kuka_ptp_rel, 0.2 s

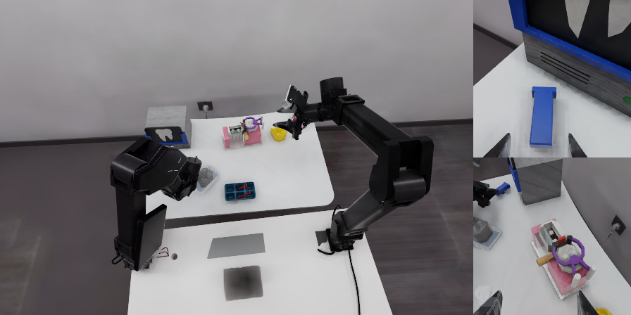R joints 3 91 63 -27 -49 -50, 372 -162 241, 33 77 -54, 92 -39 1, 52. L joints -32 120 31 41 -52 -43, 348 234 41, 75 43 -50, 50 -86 2, 38. Camera -115 12 931, 46 -3 -89, -10 -100 -2

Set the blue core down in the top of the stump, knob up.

R: GRIP(54.1)
L: PTP_REL {A1 3.08, A2 3.31, A3 1.38, A4 4.38, A5 2.21, A6 3.32}
L: GRIP(39.3)
